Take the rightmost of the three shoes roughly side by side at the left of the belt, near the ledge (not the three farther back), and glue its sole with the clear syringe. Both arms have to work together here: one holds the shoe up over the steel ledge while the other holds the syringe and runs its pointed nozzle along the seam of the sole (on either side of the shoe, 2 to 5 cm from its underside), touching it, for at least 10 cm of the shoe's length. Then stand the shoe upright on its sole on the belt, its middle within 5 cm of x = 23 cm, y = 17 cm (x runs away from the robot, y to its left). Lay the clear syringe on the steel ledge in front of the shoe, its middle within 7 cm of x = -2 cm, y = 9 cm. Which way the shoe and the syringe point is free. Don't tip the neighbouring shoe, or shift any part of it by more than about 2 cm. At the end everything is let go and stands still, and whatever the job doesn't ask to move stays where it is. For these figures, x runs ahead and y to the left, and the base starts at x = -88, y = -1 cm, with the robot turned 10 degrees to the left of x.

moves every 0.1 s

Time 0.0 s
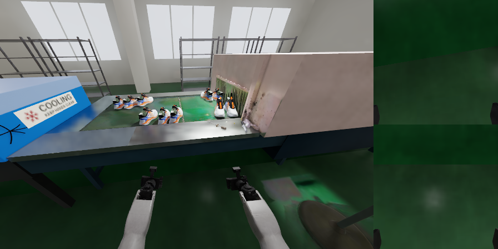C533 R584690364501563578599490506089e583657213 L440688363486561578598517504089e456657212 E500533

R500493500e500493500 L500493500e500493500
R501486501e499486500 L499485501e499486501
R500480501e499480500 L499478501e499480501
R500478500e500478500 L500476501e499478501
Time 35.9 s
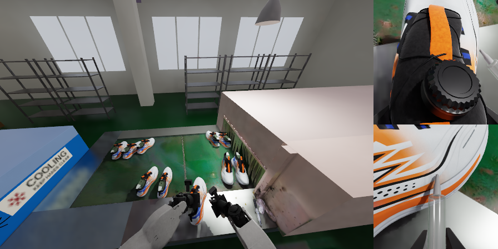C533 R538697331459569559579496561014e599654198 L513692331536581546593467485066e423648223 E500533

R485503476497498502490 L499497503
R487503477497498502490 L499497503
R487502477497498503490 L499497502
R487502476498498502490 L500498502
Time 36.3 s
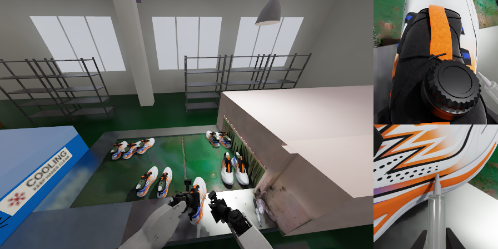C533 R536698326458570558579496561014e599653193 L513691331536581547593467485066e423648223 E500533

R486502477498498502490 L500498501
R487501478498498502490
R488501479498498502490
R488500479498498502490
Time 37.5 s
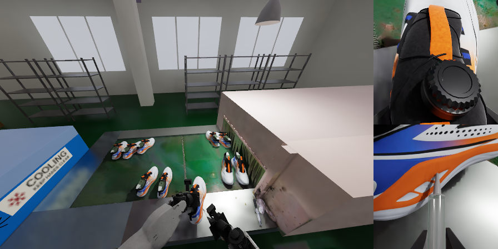C533 R532698310458570559579496561014e598649179 L512691332536581547593468485066e423648224 E500533

R487500480497498502490
R488500482498498503490
R490500486498498503490
R488501486497498502490
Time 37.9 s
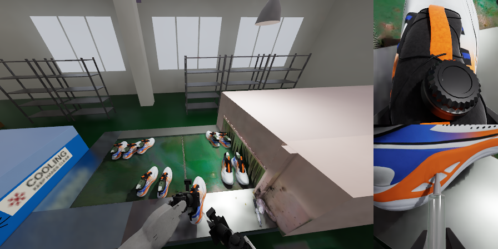C533 R531699307458570559579496561014e598648176 L512691332536581547593467485066e423648224 E500533

R487500486497498502490
R487500485498498502490
R487500484498498503490
R488501486497498503490
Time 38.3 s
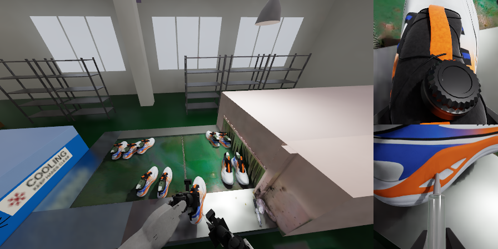C533 R530699305459570559579495561014e598648175 L512691332536581547593467485066e423648224 E500533

R489500489497498503490 L500498500
R490500491497497503490
R490500491497497503490 L501498500
R500500500500500500490 L500498499
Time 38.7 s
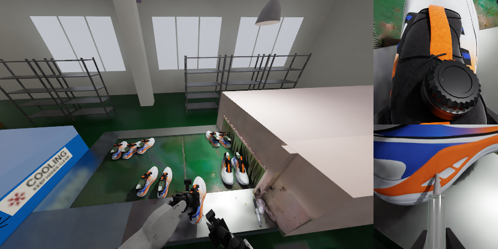C533 R530699305459570559579495561014e598648174 L512691332536581547593467485066e423648224 E500533

L501498500
R499500499 L500498499
R498500497
R498500497 L500499498
R498500497
R498500497
R499500498
R499500498
R499500498
R499500498
R499500498
R508496497 L502499510501502503490
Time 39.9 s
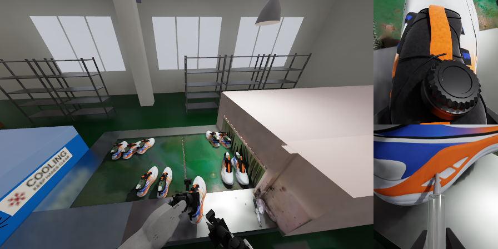C533 R530699305459569559579496561014e598648174 L512691332536581546593468485066e424648225 E500533

R516493496 L503500521502503505490
R521493504 L504500535504504508490
R522494514500501499490 L498500544505503510490e507491543
R514498526500502499490 L493503547505502513490e505488546
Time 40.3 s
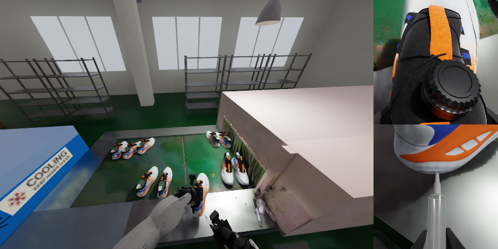C533 R535700304457572555579499562014e600647175 L518691341535582546593473476066e427647235 E500533

R505501534501503498490 L490504548505502514490
R500501531501503499490 L489503542504501512490
R496500529 L492502541504502511490
R498501531501502499490 L495504540504503512490e506483540
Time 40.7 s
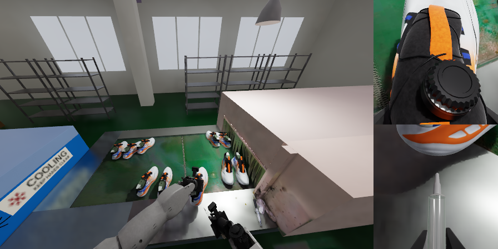C533 R534704313459573554580500560014e597651183 L519693354529583547594485470066e430644249 E500533

R499504529 L494505541504502512490e506480542
R498501532501503499490 L490500549505501511490
R498502532501503499490e484507525 L488497555506500511490
R497502531501503499490 L488497551506500511490
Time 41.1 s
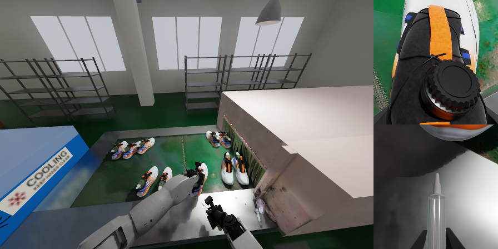C533 R532708322460575553581501559014e592654192 L520694369524584549593494465066e434638263 E500533

R497502530 L491501545504500509490e512479535
R498503530501502499490 L493503543502499507490e514479534
R499503528 L489500546503498506490
R500505525501502499490 L487499551504496506490
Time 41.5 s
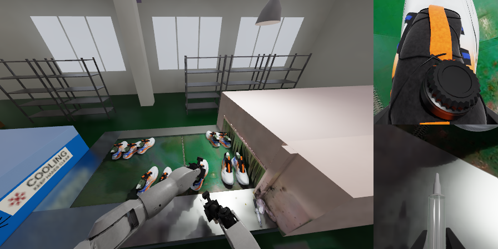C533 R529712330462576552582502558014e587656200 L523696381523585548592497462066e440633275 E500533

R501509521 L488503550504496505490
R501506515 L489505536503497505490
R503506511502502499490 L489512525502497505490e513487516
R504507510503502499490 L488521521502497505490e514489514
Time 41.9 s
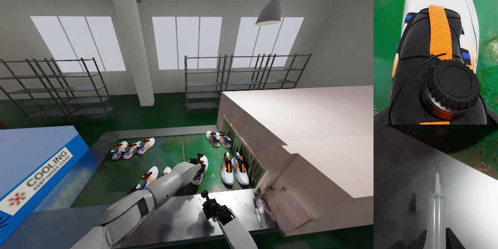C533 R528718333462577552582503557014e585657204 L525700391523584549592497462066e447629281 E500533

R504508509503502499490 L483524519502497505490
R505506508 L481520516502497505490
R505504508 L481516512502497505490
R505503508 L482514511503497505490
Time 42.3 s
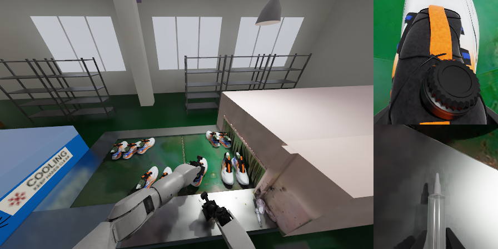C533 R528723333462577552582503557014e584657205 L524709393522584549593498462066e451628283 E500533

R505501508 L483511509503497505490
R504500508 L483511506502497505490
R504497508 L482507505501497505490
R504495508 L481507504501497505490
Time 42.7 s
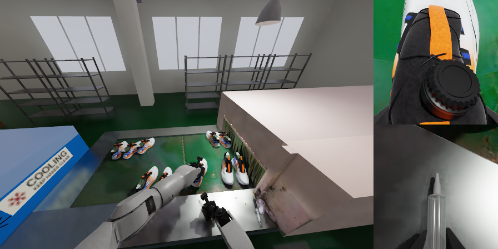C533 R528726333462576552582502557014e583657205 L525711392522584549593498462066e452629283 E500533

R505496507 L480508503502497505490
R505497507 L480508502502497505490
R505498507 L480508501502497505490
R505498506 L479507502501498505490
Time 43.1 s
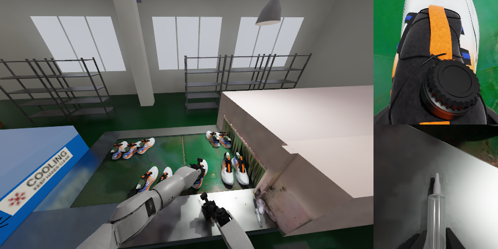C533 R528726334461576553582502557014e583657206 L525713390523584549593497462066e452630282 E500533

R506499505 L479506504502497505490
R506499505 L478505506502497505490
R506498505 L479504507502497505490
R507498505 L479503507502497506490
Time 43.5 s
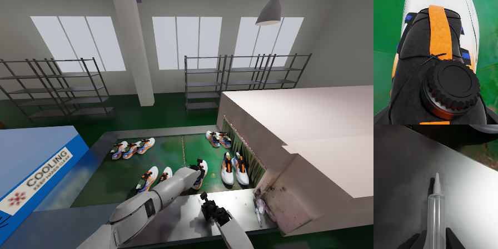C533 R528726335461575553582502557014e583657206 L525714390523584549593497462066e452630281 E500533

R507498505 L479502508502497506490
R506498505 L480502507502497505490
R506498504 L480502507502497505490
R506498503 L480502507502497505490
R503498502 L485501506501498503490
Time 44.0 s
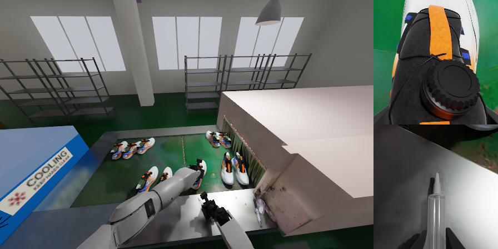C533 R528726335462575554583501556014e583657206 L523715390520584550593500463066e452630281 E500533

R502498501 L490500504
R502498501 L494499503
R502498501 L497498502
R501498501 L498498501
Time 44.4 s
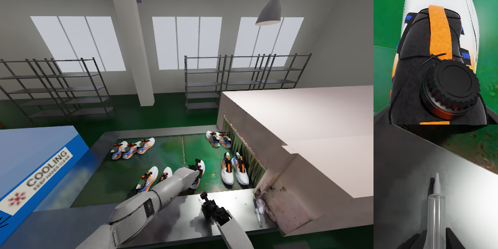C533 R528726336463575554583501556014e583657206 L520715391518584551593501464066e451630281 E500533

R501498501 L500498501
R501498500 L501498500
R500498500 L501498500
R499498500 L501498500
R499498500 L500498500
R499498500 L501498500
R499498500 L501498500
R499498500 L500498500
R500498500 L500498500
L500498500
R500498500 L501498500
R499498500 L501498500
R499498500 L500498500
R500498500
L500500500
R499498500 L500502500
L500504500
R500498500 L500500500
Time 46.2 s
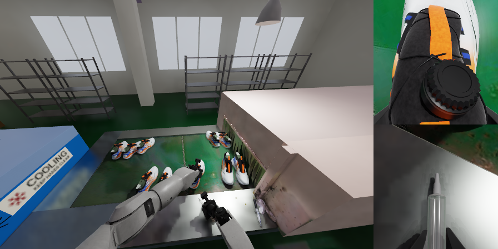C533 R529726336463575554583500556014e583657206 L520715392518584551593501464066e451630281 E500533

R500498500 L500500500
hold
hold
R500498500500500500537 L499501499500500500524
R500498500500500500537 L499501499500500500524
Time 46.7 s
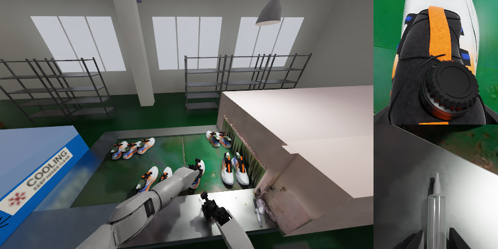C533 R529726336463575554583500556030e583657206 L520715392518583552593501465075e451630282 E500533

R500498500500500500530 L499501499500500500522
R500498500500500500510 L498505495498500501505
L498507493
L498505494
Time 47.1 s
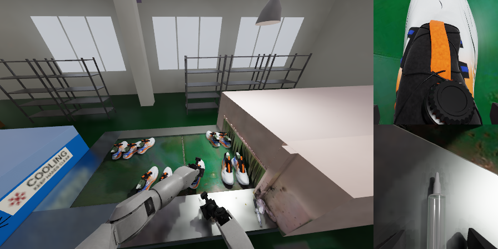C533 R529726336463575554583500556049e583657206 L520713394519583553593502465088e451629282 E500533

L498503497
L498501498
L498501498
R501488499 L498488496
R501477498 L498474495
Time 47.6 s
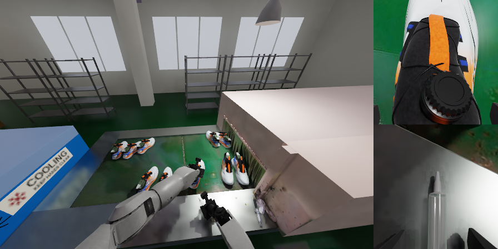C533 R529724335463576554583500556049e583657205 L521712392518584552593502464088e450630282 E500533

R505467495 L498460493
R509464492 L491455493
R515465484 L486453485
R519466479 L483455478
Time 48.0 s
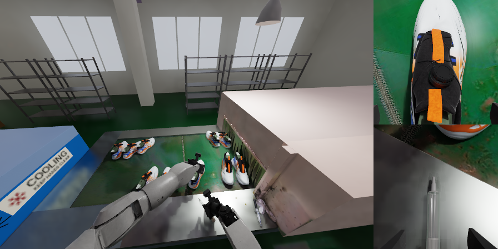C533 R533710332463575555583500556049e588656200 L519693388518583553594502465088e439629279 E500533

R520470476 L481465470
R520474476 L479471468
R516478479 L481476470e462490488
R513480481 L484479474e465486493
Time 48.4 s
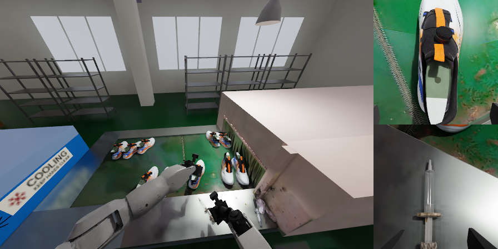C533 R540700324464576555583500556049e595654191 L513684374519584551593501464088e426628272 E500533

R507488489 L488486488
R503495496 L493487503
L497493505
R499497501 L501494503
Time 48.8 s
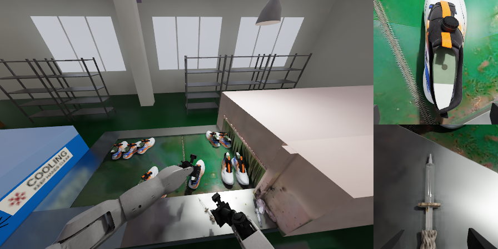C533 R542699321464576554583500556049e597653189 L510682373518584551594502465088e421626271 E500533

R500498501 L501495502
R500498501 L501496502
R500498500 L501496502
R500498500 L501497501
L501497500
L501498500
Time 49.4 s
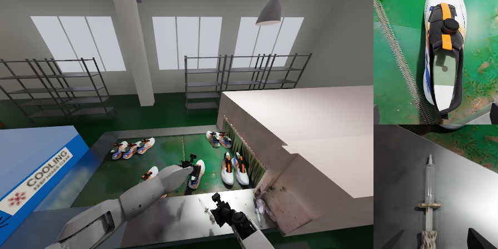C533 R542699321463576554583500556049e597653189 L510681374518584552594502465088e421626272 E500533

hold
hold
hold
hold
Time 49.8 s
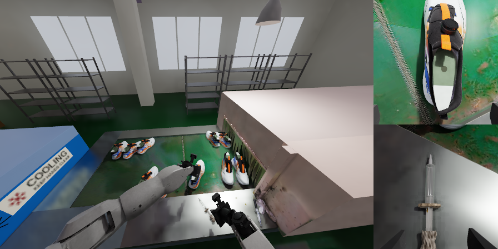C533 R542699321463576554583500556049e597653189 L510681374518584552594501465088e421626272 E500533

hold
hold
hold
hold
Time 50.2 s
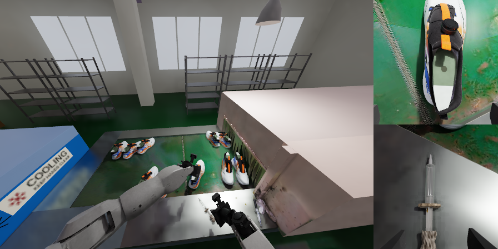C533 R542699321463576554583500556049e597653189 L510681374518584552594501465088e421626272 E500533

hold
hold
hold
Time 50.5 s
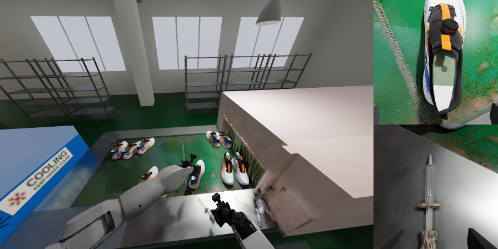C533 R542699321463576554583500556049e597653189 L510681374518584552594501465088e421626272 E500533

hold
hold
hold
hold
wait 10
done
